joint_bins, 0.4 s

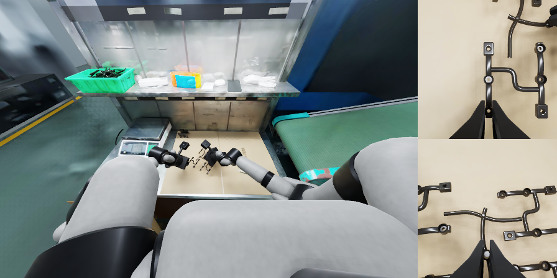R joints -9 16 -44 -96 7 38 -13, 504 89 54, 42 60 -68, 81 -58 0, 5. L joints 8 48 -9 -122 36 60 -12, 459 198 58, 37 -36 -86, -46 -87 17, 6. Torso joints 687. Base. Camera 65 60 661, 71 1 -71, 0 -100 -1

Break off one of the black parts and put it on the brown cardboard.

128 128 128 128 128 128 128 0 103 104 118 158 105 130 145 0 128 128 128 128
